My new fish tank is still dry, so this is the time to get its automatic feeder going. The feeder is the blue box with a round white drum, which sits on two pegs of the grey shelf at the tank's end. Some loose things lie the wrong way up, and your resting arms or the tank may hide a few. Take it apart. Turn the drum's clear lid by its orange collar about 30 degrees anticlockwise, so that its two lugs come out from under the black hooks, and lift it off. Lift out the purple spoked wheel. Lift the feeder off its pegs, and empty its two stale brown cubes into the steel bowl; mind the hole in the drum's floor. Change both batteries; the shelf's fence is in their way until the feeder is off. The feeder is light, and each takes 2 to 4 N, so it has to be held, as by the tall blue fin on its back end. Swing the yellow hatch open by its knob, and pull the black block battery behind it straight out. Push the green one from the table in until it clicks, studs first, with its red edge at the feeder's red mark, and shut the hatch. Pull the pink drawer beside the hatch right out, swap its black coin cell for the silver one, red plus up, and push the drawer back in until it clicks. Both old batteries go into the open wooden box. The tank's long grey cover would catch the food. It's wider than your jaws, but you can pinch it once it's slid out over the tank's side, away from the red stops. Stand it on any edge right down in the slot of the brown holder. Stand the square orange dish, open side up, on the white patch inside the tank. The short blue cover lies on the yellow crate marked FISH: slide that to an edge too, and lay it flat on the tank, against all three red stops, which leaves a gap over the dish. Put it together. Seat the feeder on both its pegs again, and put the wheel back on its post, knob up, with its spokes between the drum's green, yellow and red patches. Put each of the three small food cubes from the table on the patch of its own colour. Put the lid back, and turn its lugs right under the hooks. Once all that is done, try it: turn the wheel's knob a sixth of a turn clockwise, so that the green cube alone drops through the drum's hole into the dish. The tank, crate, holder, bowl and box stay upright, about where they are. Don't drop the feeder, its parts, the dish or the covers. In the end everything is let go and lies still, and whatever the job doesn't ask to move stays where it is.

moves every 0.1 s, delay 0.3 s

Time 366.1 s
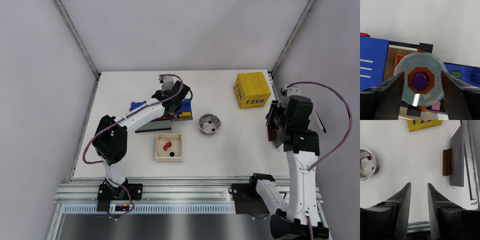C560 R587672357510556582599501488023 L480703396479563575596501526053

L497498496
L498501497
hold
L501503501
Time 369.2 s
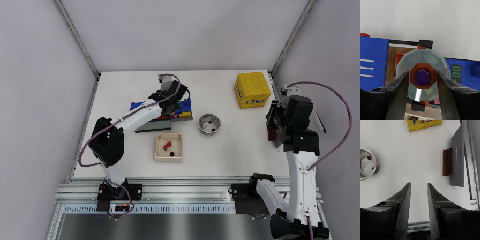C560 R587672357510556582599501488023 L480702394485565575598500520039

L503495499502509498500
L503495499502509498500
L502495499502509498500
L501496498501508499500
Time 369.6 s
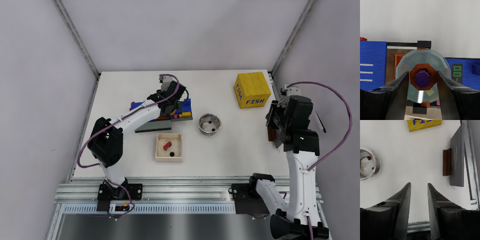C560 R587672357510556582599501488023 L480703395489565575599501514039

L500496498501507499500
L500496498501505499500
L501496498502504499500
L501496497502503499500
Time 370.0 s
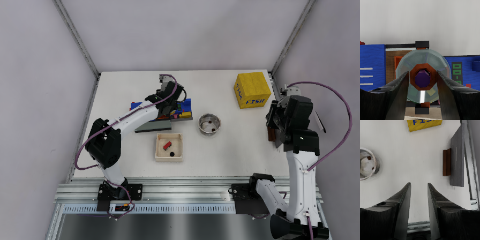C560 R587672357510556582599501488023 L480703395493565576600500508039

L500496498502502499500
L500496498
L500496498
L500496498
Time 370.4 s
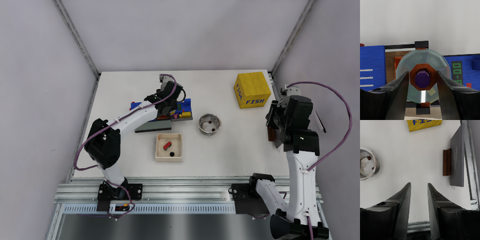C560 R587672357510556582599501488023 L480703395495565576600500506039

L500496499
L500496500
L501496501
L501497501
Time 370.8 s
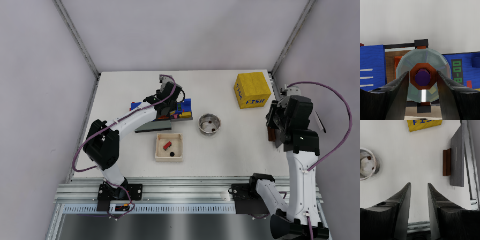C560 R587672357510556582599501488023 L480703394496565576600500505039

L501497501
L500498501
L500498501
L500498501
L501498501
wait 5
L500499501500500500513
L500499501500500500513
L500499501500500500510
hold
